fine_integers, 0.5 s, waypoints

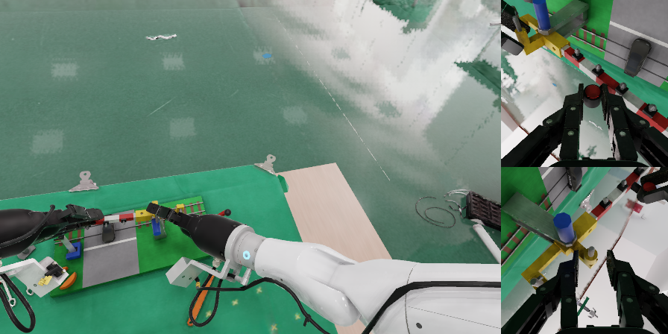R 601 14 147, 67 61 -42, 1 56 83, 31. L 604 143 156, 49 -47 -74, -8 82 -57, 20. Camera 231 -48 742, 59 -23 -77, -24 -97 9
60052,1445,14690,4526,21694,11564,3109,60362,14341,15647,-3103,25451,-7750,1964

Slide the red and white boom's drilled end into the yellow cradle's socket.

60140,1237,14724,4476,21695,11482,3222,60293,14690,14779,-3365,25075,-8714,638
